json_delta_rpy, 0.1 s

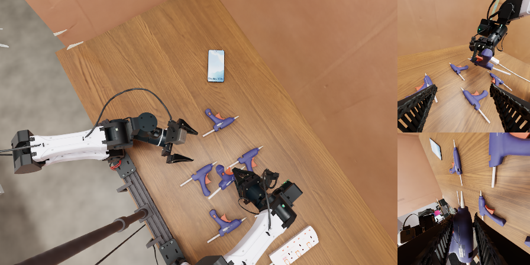R 350 -67 152, -11 78 -61, -17 -62 -76, 31. L 266 93 213, 67 -66 -33, -64 -75 19, 89. Camera 218 -18 999, 11 17 -98, 85 -52 1

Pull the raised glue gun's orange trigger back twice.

{"right": {"position": {"x": -4.0, "y": 9.1, "z": -3.9}, "rotation": {"roll": -2.3, "pitch": -0.9, "yaw": -0.1}, "grip": 0.00}, "left": {"position": {"x": -0.6, "y": 11.0, "z": -1.3}, "rotation": {"roll": 0.3, "pitch": 0.3, "yaw": 2.2}}}
